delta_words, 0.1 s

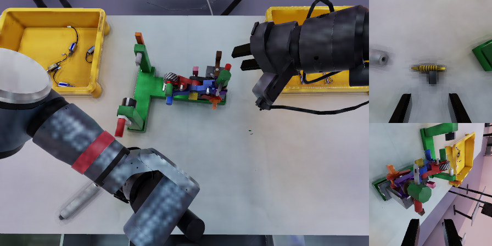R 118 371 254, -69 67 28, -62 -74 24, 29. L -145 553 36, -46 84 28, 53 1 85, 45. Camera 602, 0 96 29, 100 0 0

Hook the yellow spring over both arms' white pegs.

R right 0 open 1 L right 1 up 1 away 3 tipaway 1 open 1
